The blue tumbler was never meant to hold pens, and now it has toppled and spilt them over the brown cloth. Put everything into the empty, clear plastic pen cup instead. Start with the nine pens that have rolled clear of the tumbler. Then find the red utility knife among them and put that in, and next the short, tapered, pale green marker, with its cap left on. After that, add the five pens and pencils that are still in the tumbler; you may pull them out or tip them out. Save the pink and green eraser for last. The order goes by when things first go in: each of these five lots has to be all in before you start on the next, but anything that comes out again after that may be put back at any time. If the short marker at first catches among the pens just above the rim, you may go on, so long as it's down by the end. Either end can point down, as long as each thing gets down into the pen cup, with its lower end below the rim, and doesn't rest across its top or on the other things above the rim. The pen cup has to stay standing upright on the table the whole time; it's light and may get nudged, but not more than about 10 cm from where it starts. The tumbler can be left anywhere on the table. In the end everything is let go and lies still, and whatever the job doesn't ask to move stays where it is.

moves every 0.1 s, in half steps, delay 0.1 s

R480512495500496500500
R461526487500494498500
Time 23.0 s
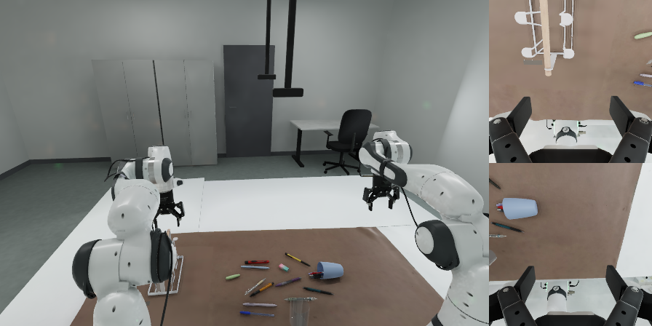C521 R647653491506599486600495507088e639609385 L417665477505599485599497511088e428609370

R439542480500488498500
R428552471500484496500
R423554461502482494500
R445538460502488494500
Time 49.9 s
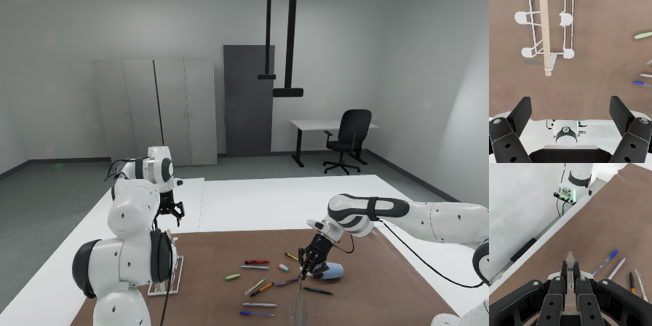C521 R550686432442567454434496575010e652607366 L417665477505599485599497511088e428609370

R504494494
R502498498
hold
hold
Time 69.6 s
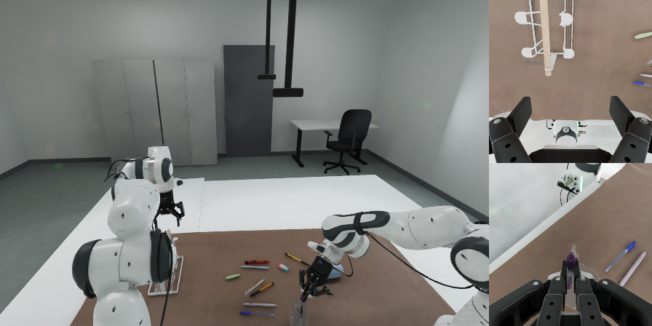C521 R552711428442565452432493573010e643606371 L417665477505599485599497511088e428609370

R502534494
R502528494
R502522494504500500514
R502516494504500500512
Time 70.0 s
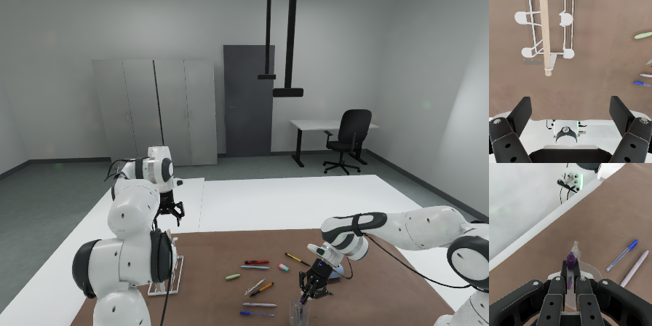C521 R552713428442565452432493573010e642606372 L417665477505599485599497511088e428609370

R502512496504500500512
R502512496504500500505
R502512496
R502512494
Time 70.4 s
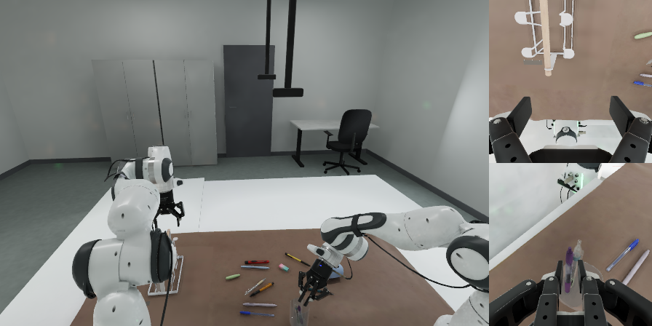C521 R552714428442566452432493573022e642606372 L417665477505599485599497511088e428609370

R502508494
R502504496
hold
R500496500
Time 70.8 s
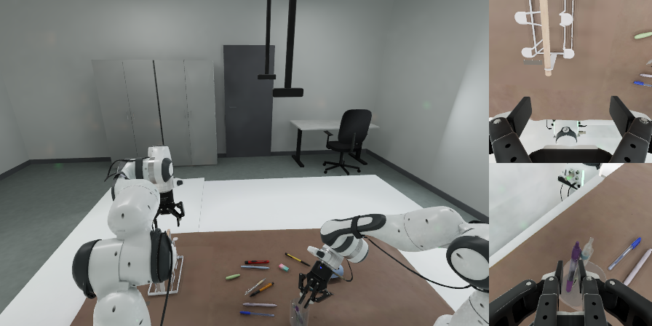C521 R552716428442566452432493573022e642606372 L417665477505599485599497511088e428609370

R500494500
R500494500
R500494500
R500494500
R500494500
R500496500
R500496500
R500496500
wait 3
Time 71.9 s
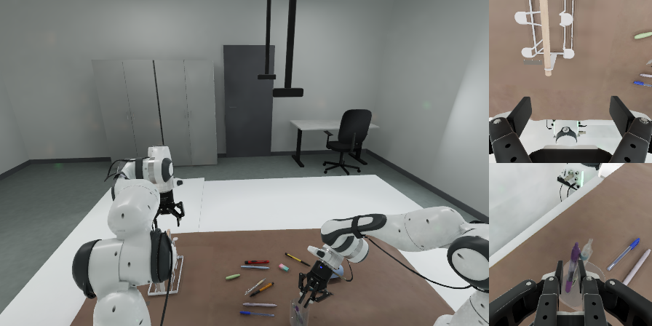C521 R552715428442566453432492573022e642606372 L417665477505599485599497511088e428609370

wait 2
R510480505
R517460511
R519442519499506486500
R520432523500508472500
R510438527501512456500
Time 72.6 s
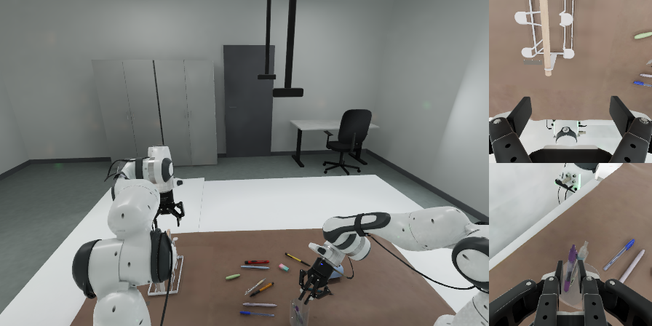C521 R553711429441567454434493574022e644606370 L417665477505599485599497511088e428609370

R496450526503514450500
R478468527504514444500
R466482532506516444500
R453496539508516442500
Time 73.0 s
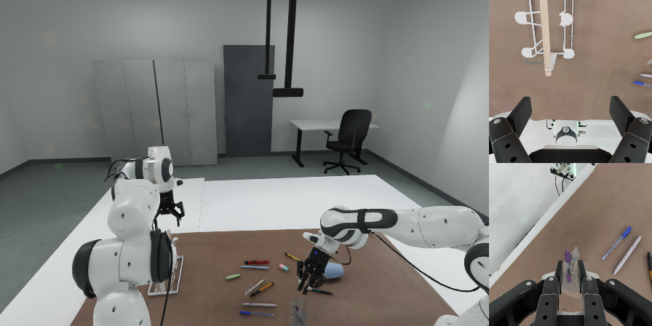C521 R551702431452578459440505580022e646606366 L417665477505599485599497511088e428609370

R443510548508518442500
R430526555508520442507
R420538561510520443507
R412548562510520443510
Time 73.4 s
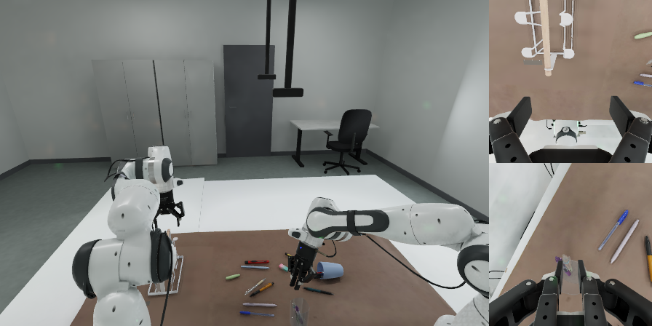C521 R543699434469589467451515586025e639606369 L417665477505599485599497511088e428609370

R406554562512520445500
R426546551509514459500
R428548549509512459500
R432552549509514457500
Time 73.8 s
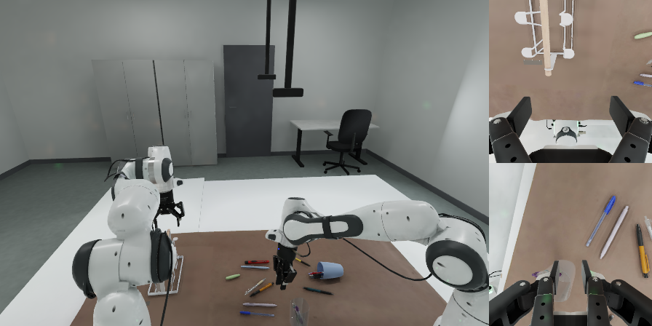C521 R532704439485595474464520591032e626608377 L417665477505599485599497511088e428609370

R445542542509512463500
R435550542511514463506
R431560545515516459506
R443554542513514463506
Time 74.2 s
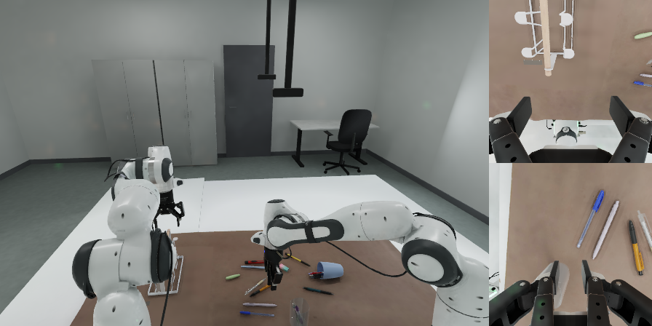C521 R524709443498598478475521595035e615612384 L417665477505599485599497511088e428609370

R437564542515514461500
R435572546517516459500
R447562540516514465500
R443572540519514463500
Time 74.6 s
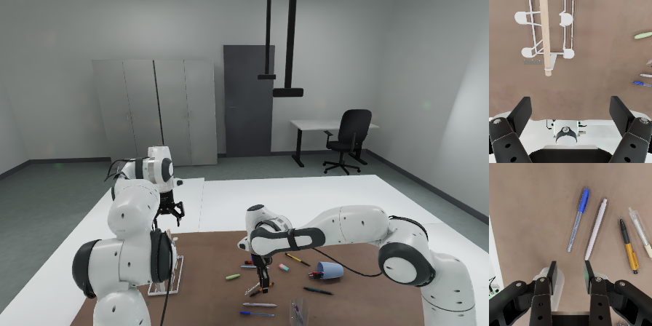C521 R516716446512598484486518597038e603619390 L417665477505599485599497511088e428609370

R445580542521518459500
R449588545525520454500
R449594545529522452500
R459578539525514464500
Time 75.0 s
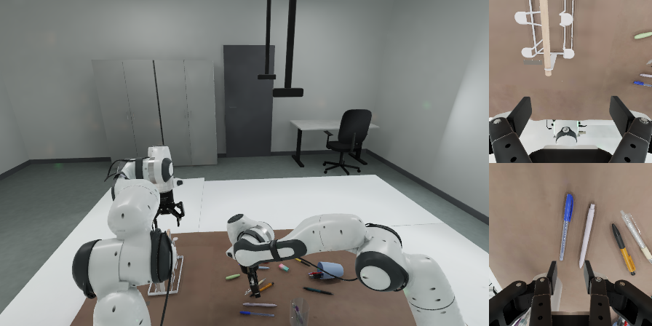C521 R510724449527596490498511599038e591629394 L417665477505599485599497511088e428609370

R469576536520510473500
R482568533515506481500
R492558530511504485500
R496552526511502487500
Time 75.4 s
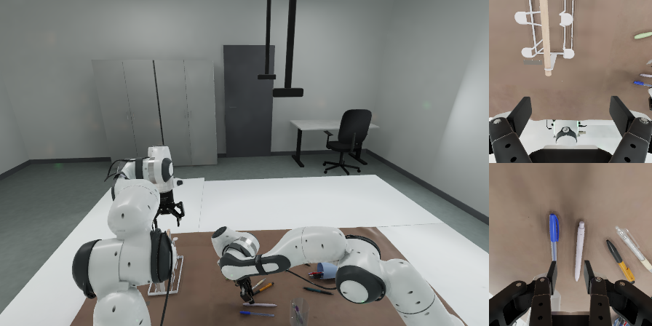C521 R506734451537593494504505600038e581640396 L417665477505599485599497511088e428609370

R496546522509502489500
R499542518509500489500
R499540518509500491500
R499540518509500491500
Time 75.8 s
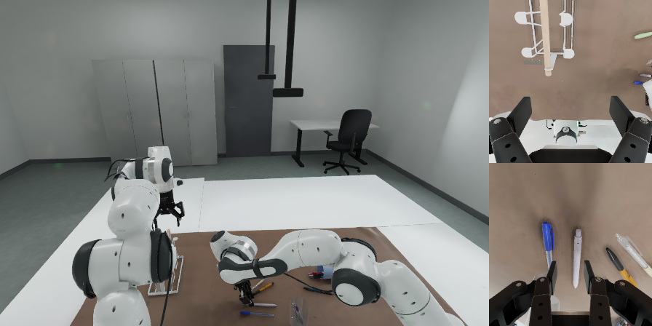C521 R506738451539592494505504600038e579643397 L417665477505599485599497511088e428609370

R497536518509500493500
R497536520509498493500
R495538520509498493500
R495538520509498493500
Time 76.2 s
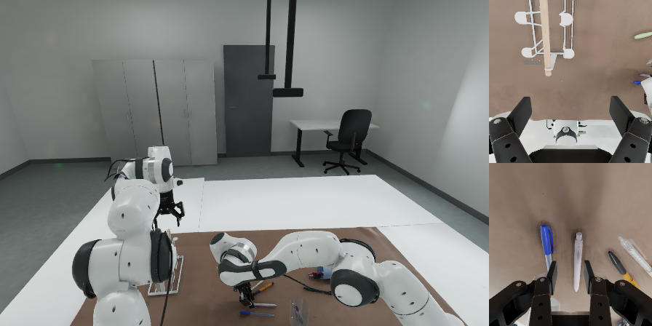C521 R506740451539592494506504600038e578644398 L417665477505599485599497511088e428609370

R495536520509498493500
R495532520508498495500
R495528520508498495500
R495524520508498495500
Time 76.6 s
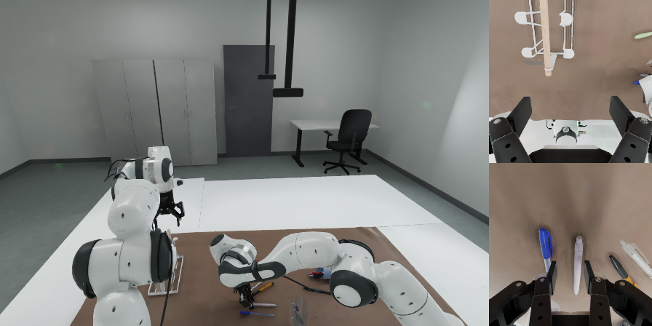C521 R506742451540592494506504600038e578645398 L417665477505599485599497511088e428609370

R497524520508498495500
R497524520508498495500
R495522516508500495500
R493516510504500496500
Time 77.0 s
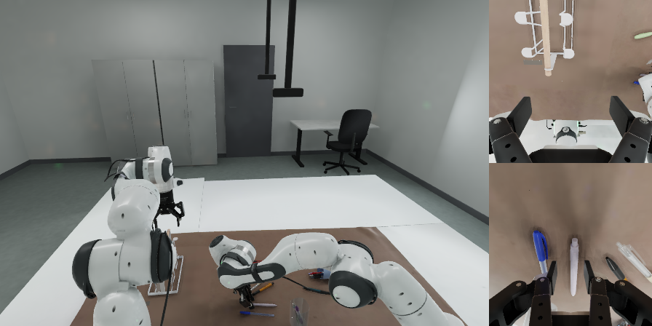C521 R506743453541591496505502600038e577646398 L417665477505599485599497511088e428609370

R494508506
hold
hold
R506502498
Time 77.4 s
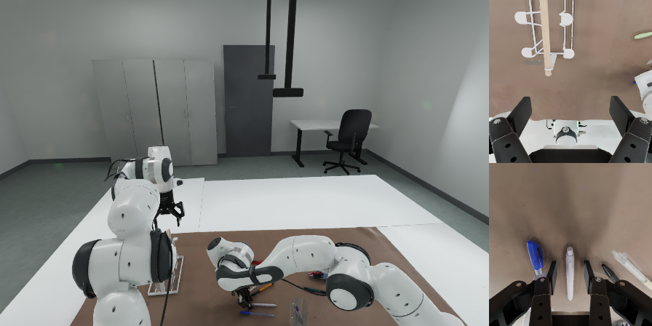C521 R505745454541591498505500600038e576648398 L417665477505599485599497511088e428609370

R506502496
R506502496
R506502496
R506502496
R506502496
R506502498
R504502498
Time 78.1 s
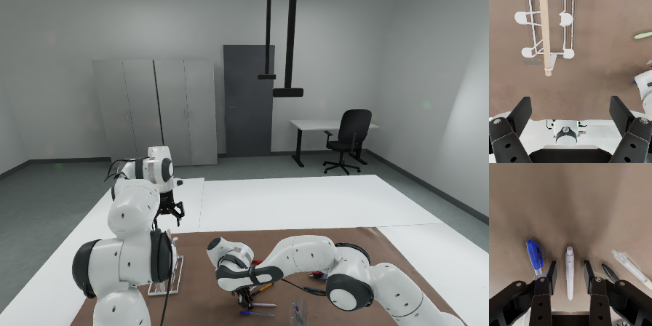C521 R505745454542591498505500600038e576649398 L417665477505599485599497511088e428609370

R504502498
R504502498500500500462
R504502498500500500462
R504502498500500500463
R502504500500500500478
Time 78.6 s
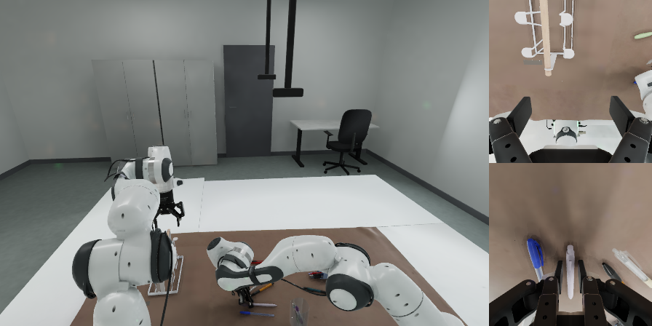C521 R505745454542591498505500600016e576649398 L417665477505599485599497511088e428609370

R500502498500500500491
R500502498500500500491
R500502498500500500491
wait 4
R500486498500500502491
R500470498
R504430496493496510491
R506388494489492515491
R515346491482488527491
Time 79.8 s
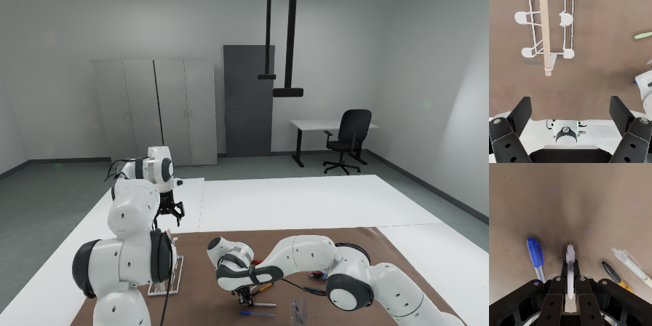C521 R505743454542591498505500600009e577647398 L417665477505599485599497511088e428609370

R525320482476484534491
R526356476476488528491
R536360466474486532491
R541366459473484536491
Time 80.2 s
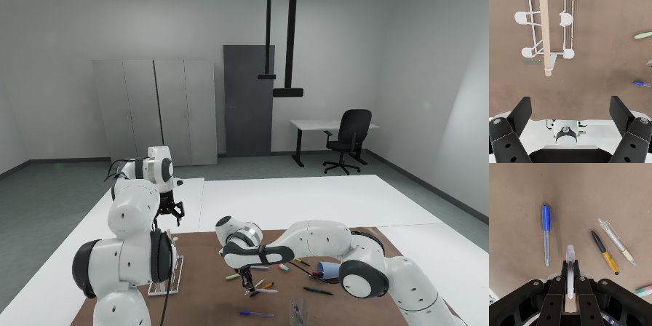C521 R507723455531595494499507600009e585636398 L417665477505599485599497511088e428609370

R549360455471480542491
R557348454471478548491
R568348451472476550491
R572354447474476552491
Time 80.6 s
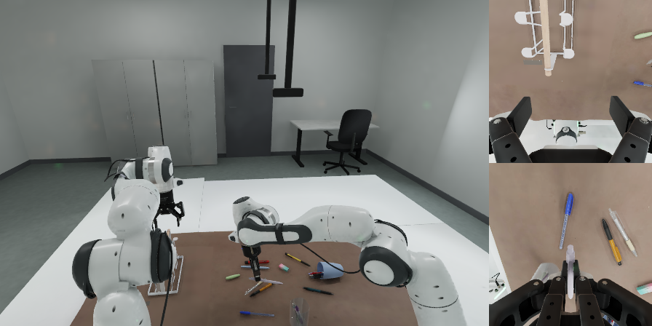C521 R512706452516597483488519598009e598624395 L417665477505599485599497511088e428609370

R574370445478478555491
R574382443480478555491
R576398443482478555491
R576406443484478555491
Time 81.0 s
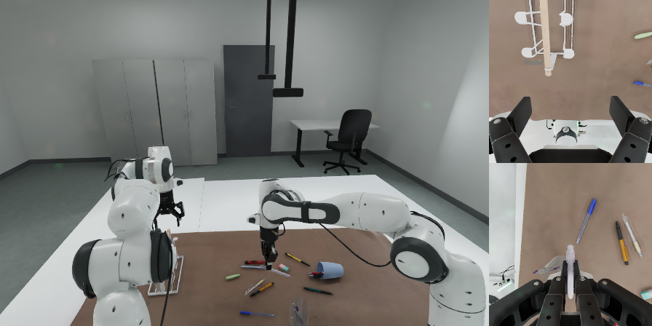C521 R522688447496596472473526593009e615613387 L417665477505599485599497511088e428609370

R576418445484480557491
R574426449486480557491
R572438451488482559491
R568446451490482559491
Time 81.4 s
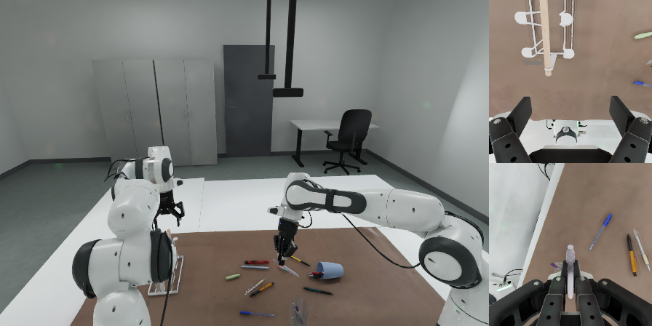C521 R533678442477590462458526587009e628608378 L417665477505599485599497511088e428609370

R563456452492484560491
R559464454492484562491
R551472455494484562491
R545478459494486560491
